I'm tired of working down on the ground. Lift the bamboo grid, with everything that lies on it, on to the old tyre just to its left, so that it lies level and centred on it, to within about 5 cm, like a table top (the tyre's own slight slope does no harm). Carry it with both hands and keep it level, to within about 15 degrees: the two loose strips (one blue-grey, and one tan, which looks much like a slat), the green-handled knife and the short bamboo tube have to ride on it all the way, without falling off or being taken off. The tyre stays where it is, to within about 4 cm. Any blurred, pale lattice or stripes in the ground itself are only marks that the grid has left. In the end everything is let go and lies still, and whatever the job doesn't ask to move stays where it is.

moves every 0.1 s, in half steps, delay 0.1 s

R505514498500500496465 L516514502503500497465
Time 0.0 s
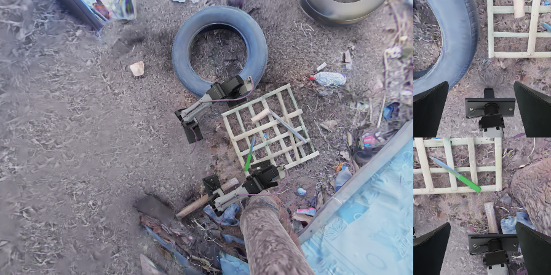C586 R561897221540590515533501406087 L523896328544589512533497406087

R509528495501498492465 L533528504504500495465
R513540490501498487480 L545544505507498492480
R509538482500498483500 L552550504508496490500
R511536478501498481500 L549550502508494490500
R513540477499498480500 L547548501509494488500
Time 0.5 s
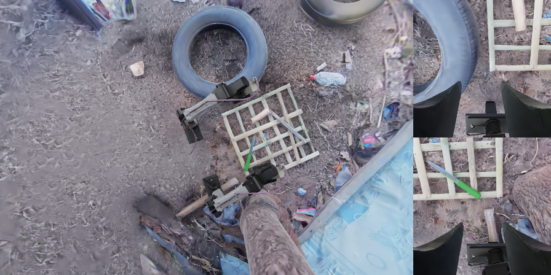C586 R564907221543589516534500406052 L533905330548586515531499405052

R516542476499498480500 L549546502509494488500
R514544475497498481500 L547544501509494488500
R516544476497498481500 L548546504509494488500
R516544476497498480500 L550552505510492491500
R516544476497498480500 L551556507509492493500
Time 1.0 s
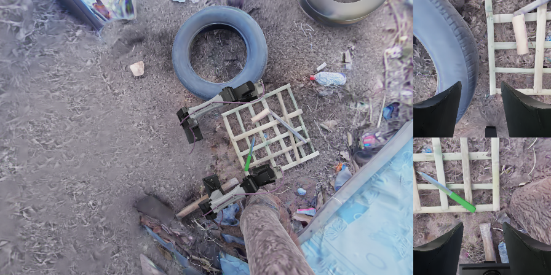C586 R567919219552584518535498406052 L546916332556580521532503405052

R516544476497498481500 L553564508507494492500
R518544477497498481500 L552572510507494494500
R518546477499498482500 L549572507506494496500
R518548477499498482500 L550572505506494496500
R517548479499498482500 L551570507507494494500
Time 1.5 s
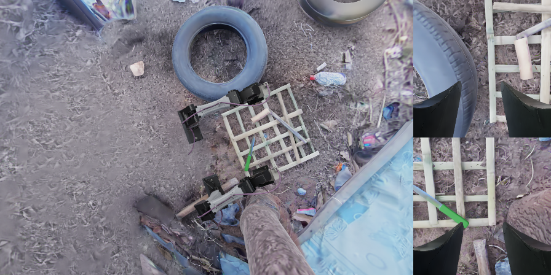C586 R571931216560577519536495407052 L559928335562574527534507406052

R516548483498496484500 L548572509507494494500
R516548483498496484500 L548574509506494496500
R517550483498496484500 L546576508506494496500
R515550484500496485500 L546574508506494496500
R514552486499496487500 L545576507506494496500
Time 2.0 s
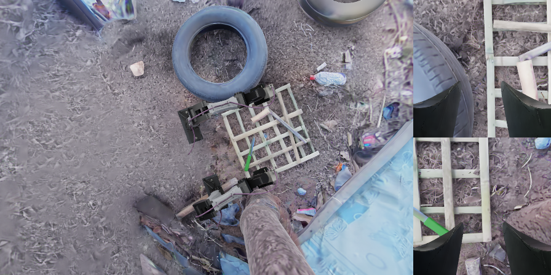C586 R574944214568570520536491407052 L571942338566567532535510407052

R516558487498496488500 L544578509506494496500
R515564489497496490500 L540578507505496498500
R512570487499496493500 L538582509505496498500
R512572487499494493500 L539582509506496496500
R513570488499494493500 L538582509505496498500
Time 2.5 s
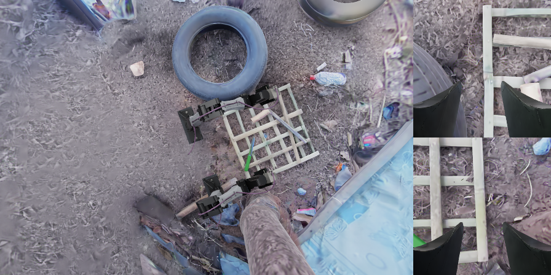C586 R579957212575563520535488407052 L582956341570562537538512408052

R510570491497494497500 L529582509504496500500
R507564492496494499500 L524568510
R507554494 L524550510
R507542494499496497500 L524536510503498497500
R506532496 L528524511505500493500
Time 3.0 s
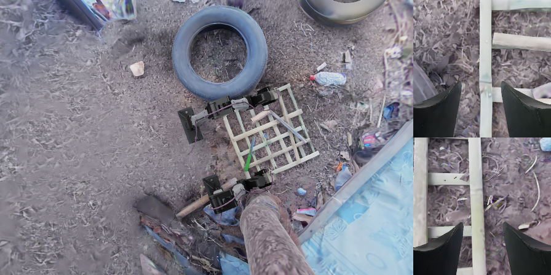C586 R582970210577560521536486408052 L586973343569562538539513409052

R503522497 L526506510505500493500
R503518497 L523502512505498493500
R507512499 L523500512505498493500
R505514498 L521504513504498495500
R504514500 L517508511
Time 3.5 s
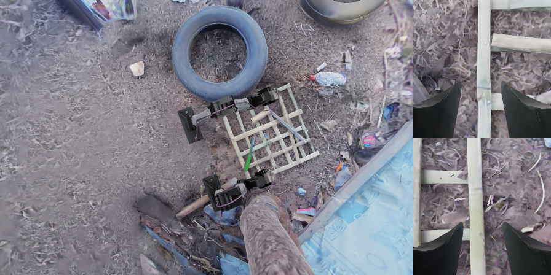C586 R582975209577560521536486408052 L588977343570561539539514409052

R504516500 L519506512504500495500
R505514498 L521504513505500493500
R503510497 L520500510504500495500
R503504499 L516496509
L516490509
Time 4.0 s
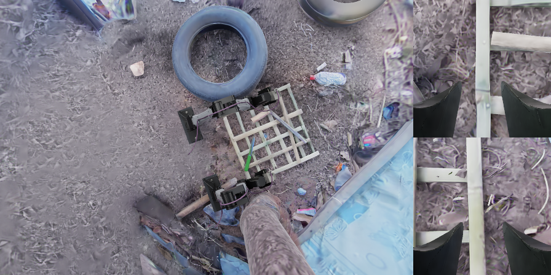C586 R583978209577561521536486408052 L588981344570560539539514409052

R504498501 L516488509504498495500
L516488509
R504496501 L516488509
R503498499 L512492507
L507496505
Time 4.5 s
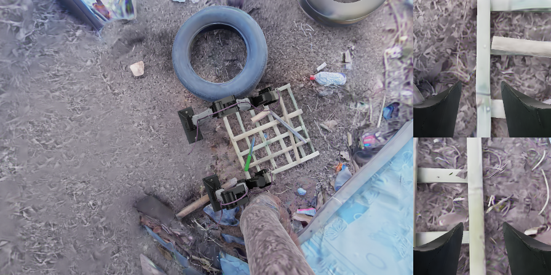C586 R583978209577560521536486408052 L590979345570559540539514409052

hold
hold
hold
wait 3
R501514507 L499512504
R503528514 L497522507
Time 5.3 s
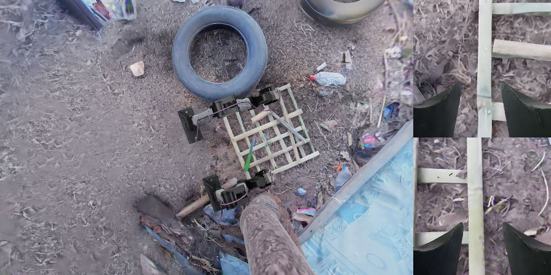C586 R584978209577559522537486408052 L590979345571558541540515409052

R504546512 L499538508
R509546510 L501546509
R511538511 L503544510
R516518513 L501526509
R522508515 L503518510
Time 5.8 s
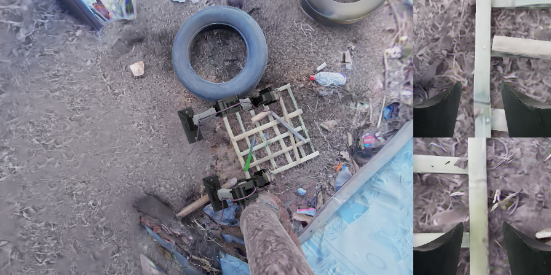C586 R583988209576562521537486408052 L591987346570558541540515409052

R526504517503500493500 L505514509
R524508516502500494500 L505516509
R520508514 L500520506
R518510514 L500518506
R518508514 L501516507
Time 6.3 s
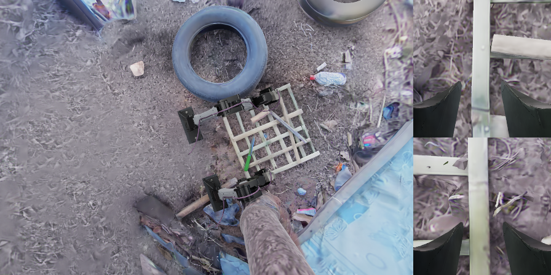C586 R584991210576561522537486408052 L592990347570558541540516410052

R518504514 L501512507
R516498513 L498506506
R514496512501500496492 L498504506498502499492
R513496512501500496492 L498502506498502499492
R513496512501500496487 L497504503497502501488
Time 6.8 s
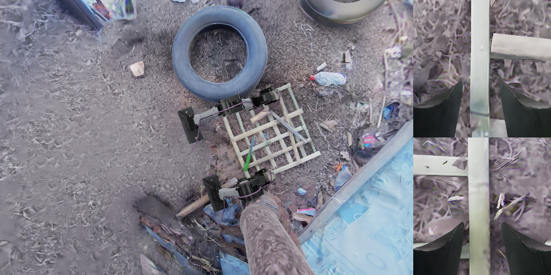C586 R585992210576561522537486408048 L593992347571558541540516410047

R511496511501500496492 L497504503497502501492
R508498507501502498490 L497504501497502501490
R506500502500502500494 L498504499497502501494
R501502498500502500492 L499504497497500501493
L498504499
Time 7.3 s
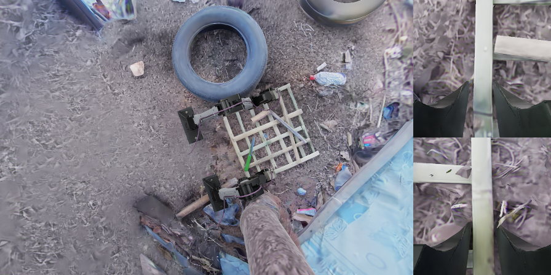C586 R587992212577559523538486408032 L593992348571558540539515409032

R499502497499502502493 L498504499499500502493
L497504501500498500495
R501500498500500500492 L497504501500498500492
R501500498500500500492 L495504502502498501493
R500502500500500500486 L495504502502498501487
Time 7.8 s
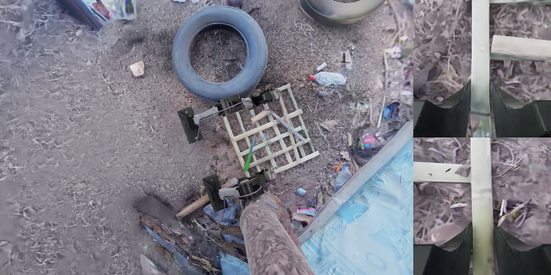C586 R587992211577559522537486408027 L593992347571558539538514409026

R500502500500500500486 L495504502502498501487
R500502500500500500486 L495504502502498501487
L495504502
L495504502
L495504502
L495504502
L495504502
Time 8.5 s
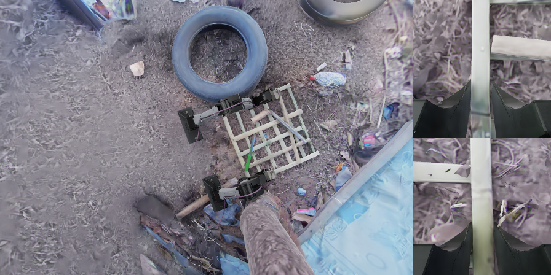C586 R587992211577559522537486408027 L593992347572558539538514409026

L495504502
L495506502
L495504502
R499496497 L495500502
R501492498 L495496502
R506480500 L504484501
R512470503 L510472502
R522452504 L519454506
R530436506500500494490 L530436506
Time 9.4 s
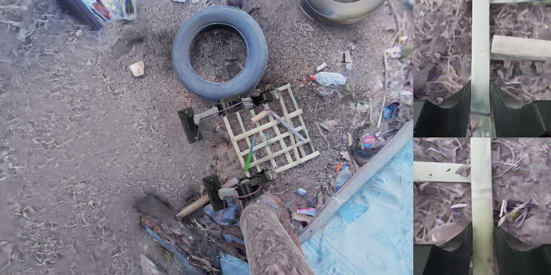C586 R587992211576562522538486408027 L593992347571559539538514409026

R532420506502500490490 L532416506502498494490
R534408507503500486490 L536396508504500491490
R534398507505500483490 L536376508506500485490
R537390510506500481490 L539356509507500481490
R540402512507500477490 L543362511509500478490
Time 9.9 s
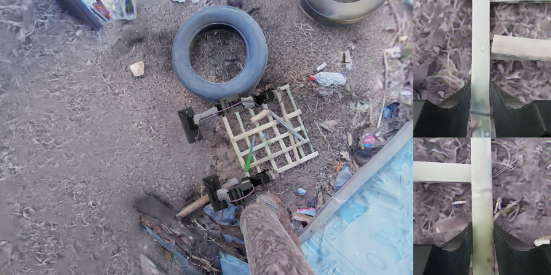C586 R586985211571567520539486409027 L592991347565566537538514408026

R543394511508502475490 L545350512508500475490
R539388509507502477490 L543344511507500477490
R538400509506502479490 L541356510507500477490
R543416511508502475490 L547366512508500475490
R541406510507502477490 L543358511508500475490
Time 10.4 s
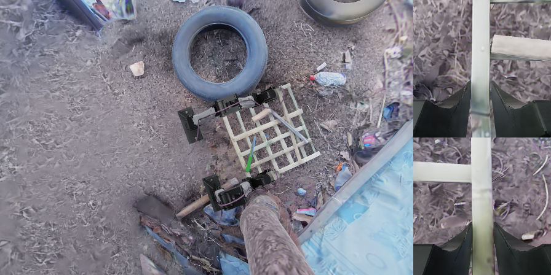C586 R586976211572566520539485409027 L593983347566566537538514408026

R533388509506502481490 L535346510506500479490
R535392510506502479490 L537346510507500477490
R543406511509502473490 L547350512509500471490
R539394511508502475490 L540342512509500473490
R529378507504502478490 L531334508505500476490
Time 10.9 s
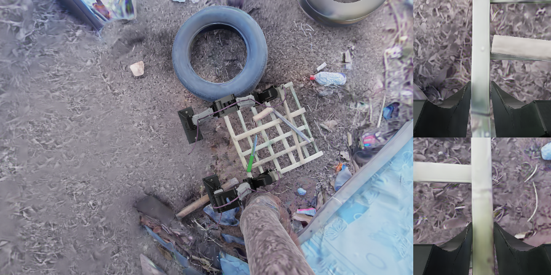C586 R587968211572566520539485409027 L593975347566566537538514408026

R531384508505502476490 L533340509506500474490
R539400509507502473490 L540346512508500469490
R533386513505502476490 L531336514507498473490
R524364516504500480490 L517326516505498476490
R526374515505500476490 L521330517506498474490
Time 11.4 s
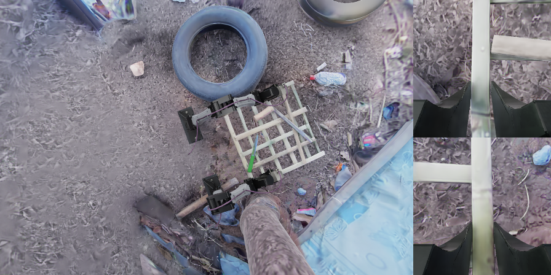C586 R587958212572567520539485409027 L593967347565567537538514408026

R533392515507502471490 L533336515508498469490
R524388520508500475490 L517336522507498473490
R512376529506498481490 L497334529504496478490
R516384526506498479490 L500340526505496476490
R525398519509500473490 L516344519508498469490
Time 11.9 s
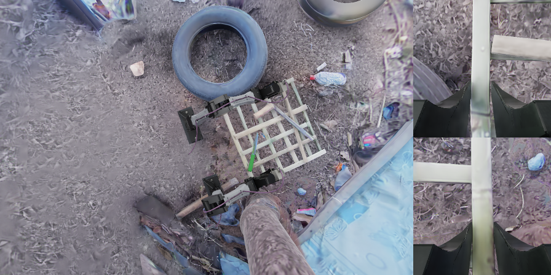C586 R587947214572567521540484410027 L591956350564567537539513409026

R516402526507500477490 L502350527509496471490
R504398538506498481490 L482356540507494477490
R506404535506498481490 L484362535507496477490
R503412540507496477490 L479360541509494473490
R499418547508496480490 L468370548508494475490
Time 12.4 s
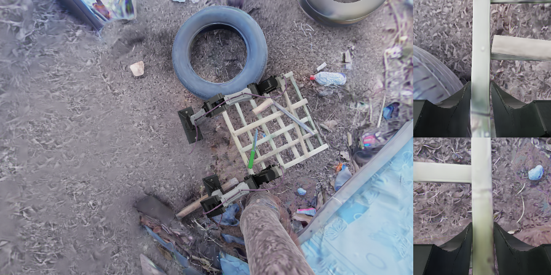C586 R587940220573565523543484411027 L588948356565565540542513410026

R496428542507496481490 L466386542506494479490
R492436546507494483490 L456400545506492481490
R488446551504494484490 L448412548506492481490
R487448555504494484490 L442420552506492481490
R489448560506492485490 L440416558506490481490
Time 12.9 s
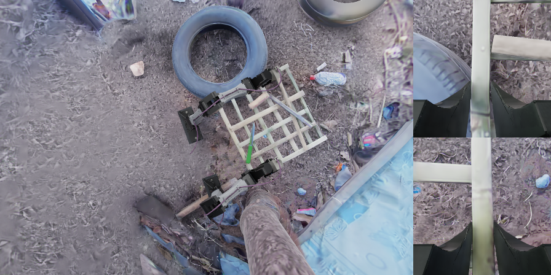C586 R584936230574562527546484413027 L579943366564564543546513412026

R490450563505492487490 L439416560507490481490
R490452567505492487490 L439416562509490482490
R495454550505494487490 L454418544509494482490
R494456547507496488490 L457418543509494482490
R492454553507494488490 L453418548509494482490
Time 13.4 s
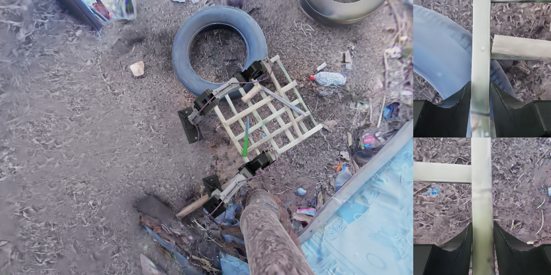C586 R579936242572562531551483415027 L567943377562564546552511415026

R489454565507492488490 L440416558509492482490
R495456550507494488490 L454416544511494483490
R495456550507494488490 L457416543511494483490
R493456555507494488490 L453418548511494483490
R488456566507494488490 L440418558511492483490
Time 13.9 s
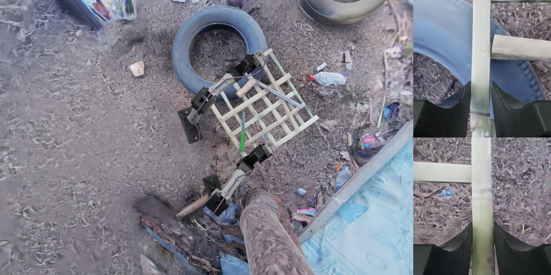C586 R576936252571561535555483418027 L557942387560564549556511418026

R493456551506496490490 L455418542511494483490
R495456550506496490490 L458416541514494482490
R493454555507494488490 L454416546514494482490
R488456566507494488490 L441416556513492484490
R491458548506496490490 L458416539513496484490
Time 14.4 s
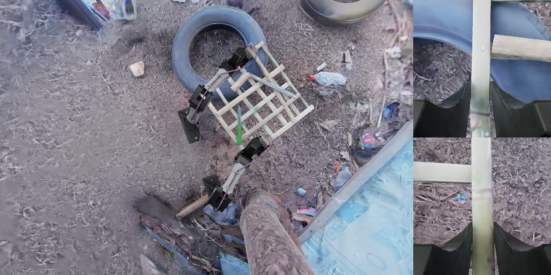C586 R572935264570560539559482422027 L545943397557563552561510421026

R493458549506496490490 L460416540513496484490
R493456555508496490490 L459414544513496484490
R488458568508494490490 L447416556515494484490
R493458549508498490490 L470414542515498484490
R492458546508500490490 L477416542515498484490
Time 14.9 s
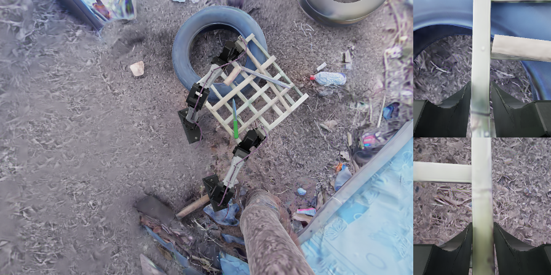C586 R568935276567560544565482426027 L532942407554563557566510426026

R491458555509500488490 L474416550515498484490
R488458568507498488490 L461418560513496484490
R493460551506498490490 L476428544512500486490
R493460549506498490490 L477434542510500487490
R491460555506498490490 L473434547510498487490
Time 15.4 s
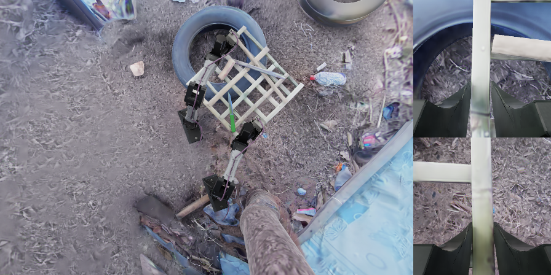C586 R564935287565559547568482429027 L521940416552560561570511430026

R486458568506496490490 L461434560510498485490
R481460574506496490490 L451436562510496487490
R479460574506496490490 L454436561512496487490
R483460571508496490490 L457432560512498487490
R482460572508496490490 L457432560512498486490
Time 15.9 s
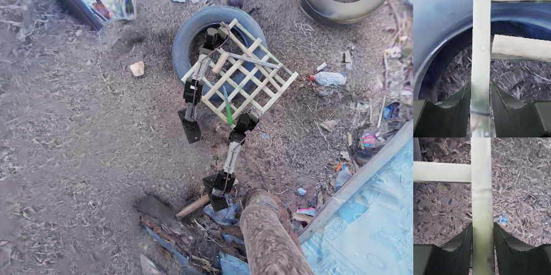C586 R560935301563558552572482433027 L509940427548560564575510434026

R481458574508496490490 L454432561512496486490
R481458574508496490490 L455432559512496487490
R481456574508496490490 L455432559512496487490
R481454574508496490490 L454432561512496486490
R481454574508496490490 L455432559512498486490
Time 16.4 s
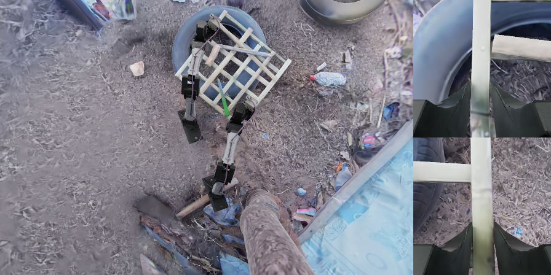C586 R554936316560557556576481438027 L495940439545559568579510440026

R481456574508496490490 L453434559512496487490
R480456576509494488490 L452434561513496488490
R485456565509496488490 L461434553513498488490
R487460559508496490490 L466440547513498488490
R490460552508498490490 L472442543512498487490
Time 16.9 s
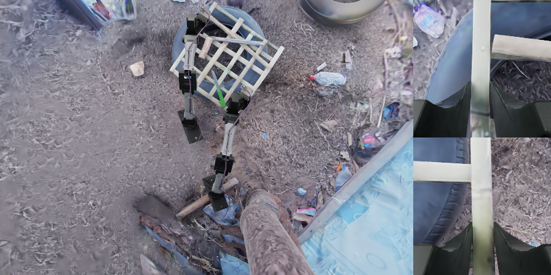C586 R549937332557556560580481443027 L482941450541557571583509445026

R492462546508498490490 L476442538512500487490
R497460529508500490490 L490436526513502490490
R499460523508500490490 L494440519513502490490
R503462520508502490490 L499442519513502490490
R502464522507502492490 L500444522513502490490
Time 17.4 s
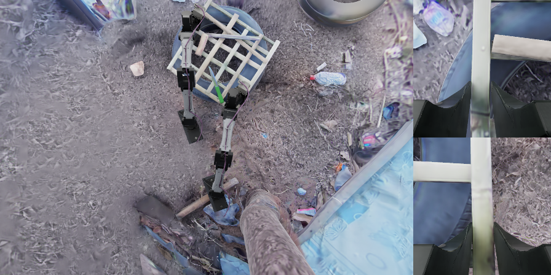C586 R546939339555556562581480445027 L476944456539557572585508448026

R501466520507502492490 L501444520513502490490
R501464518507502492490 L501442518513504490490
R504460512509502493490 L505434515513504490490
R502460512510502491490 L507432516513504490490
R503462514510502491490 L507434516514504491490
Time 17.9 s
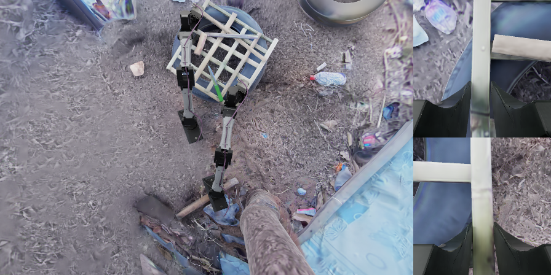C586 R545941342555556562582480446027 L473946458538557572585508449026

R503466514507502492490 L502440516513504490490
R502464512507502492490 L504444512513504490490
R503460508507502492490 L506440511513504490490
R506458507507502492490 L512436509513504490490
R506458507507502492490 L512436509513504490490
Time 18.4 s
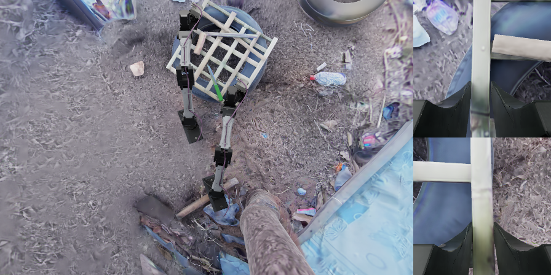C586 R545942343555555563582480446027 L472947459538557573586508449026

R506456507507502492490 L510436508513504490490
R507456505507502492490 L510436508513504490490
R505460504507502494490 L510438506512504492490
R504468501506502496490 L510444506511504494490
R504474501505502498490 L509450504510504496490
R503482499 L506460500507504499490
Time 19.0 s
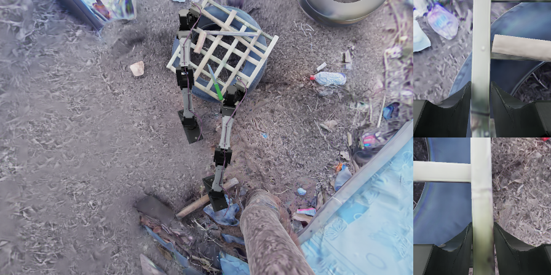C586 R545939344557553563581478446027 L473944460540554574586506449026

R503484499 L504466500506502500490
R503488499 L503468499
R503488497 L503472497
R503490497 L503476497
R501490496 L503480497
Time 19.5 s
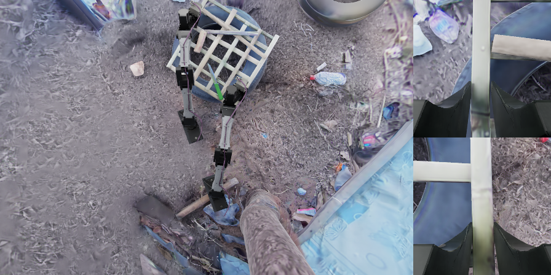C586 R545938345557552564581479445027 L473941460541552575586506449026

R501490496 L503490497
R503492497 L503500497
R501492496 L503508499
R501494498 L503512499
R499494497 L503512499
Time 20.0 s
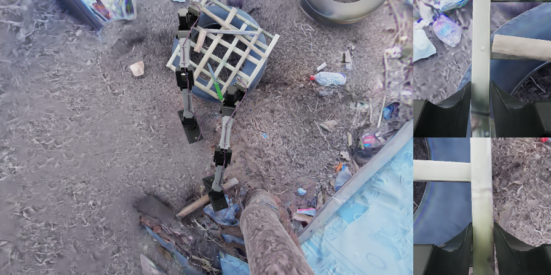C586 R545938345557552564581479445027 L473938460541550576586508449026

R499494497 L503512499
R501494498 L501512498
R499496497 L500510500
L498512499
L498510499
L497510501
L497510501
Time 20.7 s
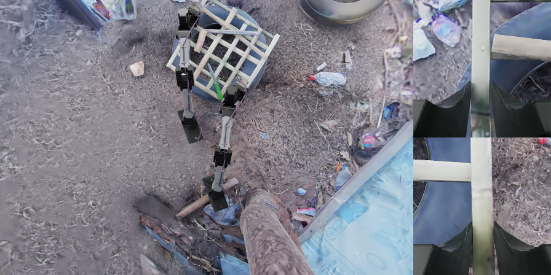C586 R545936344557551564581478445027 L473938460541551576585507448026

R499504502 L497508501
R499510502 L497516501
R499516502499500504490 L497522501497500503490
R497528501 L498534499
R497538501498500506490 L497544501496500505490
R497546501497500507490 L497556501493500506490
R496548500495500507490 L498564499493500506490
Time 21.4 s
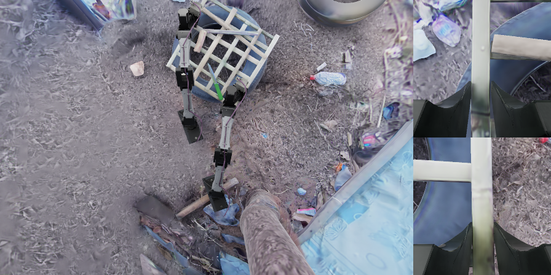C586 R545938344557552564581479445027 L473938460541551576585508448026

R497542501496500505490 L498562499492500503490
R497544501 L498568499492498503490
R499544504 L497566501492498503490
R499542502 L498568499492498503490
R499540502 L498568499492498503490
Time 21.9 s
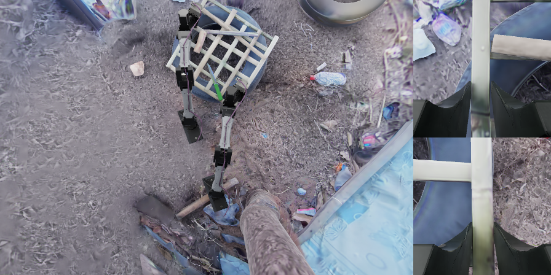C586 R545941344556553564581480445027 L473940460541551576585509448026

R499542502 L496572499492498503490
R499542502 L496568499492498503490
R499540502 L496568499492498503490
R499538502 L496564499492498503490
R499536502 L496564499490498503490
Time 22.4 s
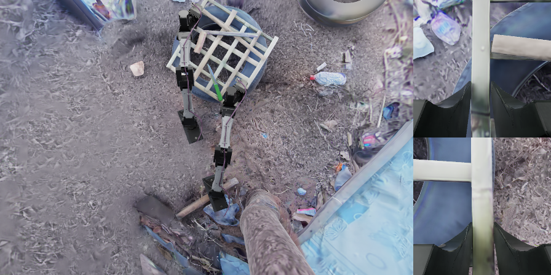C586 R545943344556553564581480445027 L473943460541551576585509448026

R499534502 L496560499492498503490
R499532502 L496560499490498503490
R499532502 L496562499490498503490
R499530502 L498560499490498503490
R499530502 L496558499490498503490
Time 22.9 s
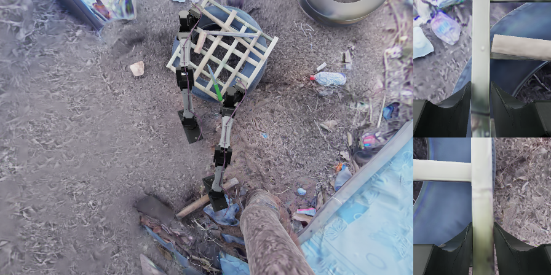C586 R545944344556553564581480445027 L473944460541551576585509448026

R501528503 L496548499493498501490
R500524504 L496530499
R500522504 L496522499
R500522504 L494522498
R501520503 L495522496
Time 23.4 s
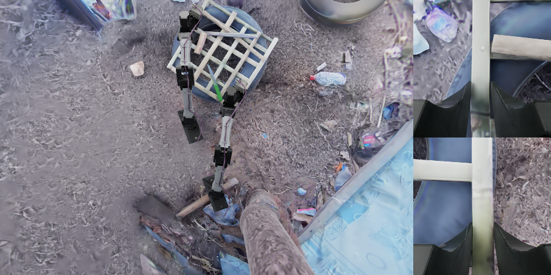C586 R544945344556553564582480446027 L474948460541552575585508447026

R501516503 L495520496
R502510501 L497520497
R502506501 L495520496496498500490
R502506501 L495520496496498500490
R502504501 L498520495494498500490
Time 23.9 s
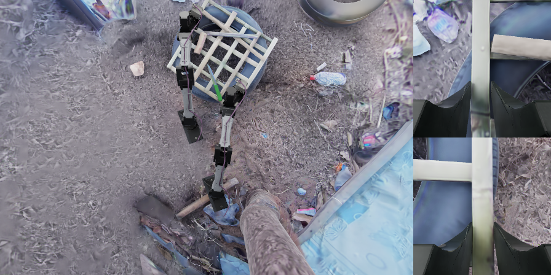C586 R544947344555554563582481445027 L473948461541551575585509447026

L498520495494498500490
L498520495494498500490
L499510497497498501490
R498500499 L500500500500500500490
R498498499500500500507 L500500500500500500507
hold
R498498499500500500514 L500500500500500500514
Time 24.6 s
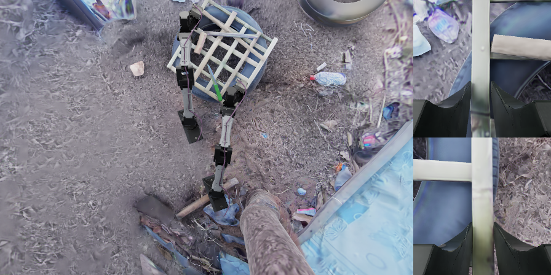C586 R544947344555554563582481445027 L473948461541551575585510448026

R498496499
L503498499
R498500499499500502492 L508496497499504497492
R496498499499500502504 L508492497499504497504
R494496498499498502505 L506488496499504497505
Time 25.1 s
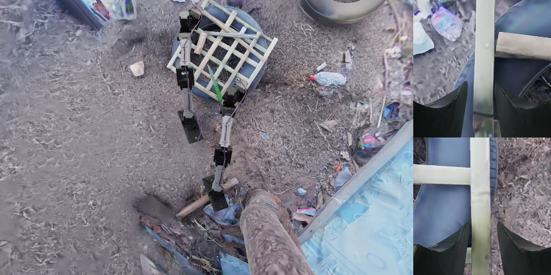C586 R545946345556553564581481445037 L472948461538552576586511449036

R492490493497498501513 L505476493501504498513
R491480490497498501508 L503462493501504496508
R485448483497498501505 L500430485503504497505
R480416481 L497398480505504498500
R469378470506500500500 L488356465510504497500
